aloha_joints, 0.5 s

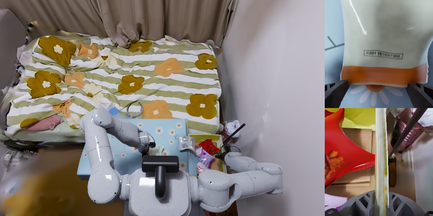R joints -52 -18 -10 -82 95 2 -11, 308 -435 -60, 42 -1 -91, -2 -100 0, 8. L joints -7 -70 61 -104 -88 29 6, 297 115 21, 1 -5 -100, -98 -20 0, 61. Camera -102 -13 1311, 50 1 -86, 2 -100 0
[-0.119, -1.221, 1.058, -1.819, -1.530, 0.506, 0.111, 0.78, -0.911, -0.317, -0.173, -1.436, 1.659, 0.036, -0.186, 0.10]

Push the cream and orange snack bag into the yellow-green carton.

[-0.089, -1.292, 1.002, -1.764, -1.580, 0.543, 0.113, 0.79, -0.911, -0.317, -0.173, -1.436, 1.659, 0.036, -0.186, 0.00]
